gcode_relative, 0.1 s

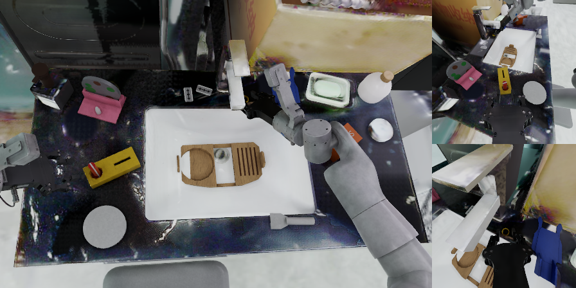R 589 -230 183, 71 40 -58, 49 -87 1, 35. L 382 199 262, 27 -74 -62, -94 -34 -1, 31. Camera 161 -5 1012, 34 -14 -93, -7 -99 13

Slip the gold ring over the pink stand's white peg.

T1 G91 G1 X0.7 Y1.1 Z-0.6 A0.0 B0.0 C0.0 S36.4
T2 G91 G1 X0.0 Y0.0 Z0.0 A0.0 B0.0 C0.0 S31.7
